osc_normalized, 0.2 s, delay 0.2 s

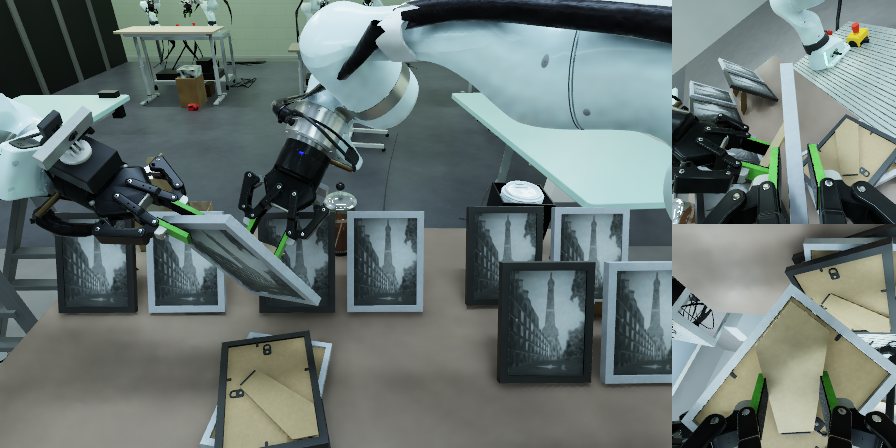R 401 156 223, -54 43 -72, -29 -90 -32, 49. L 354 238 292, -25 -90 -36, -83 39 -40, 28. Camera -68 47 565, 84 0 -54, 0 -100 0

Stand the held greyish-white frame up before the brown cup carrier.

[0.002, -0.002, 0.011, -0.012, -0.033, -0.013, 0.79, 0.002, 0.002, 0.000, -0.001, -0.006, 0.000, 1.00]
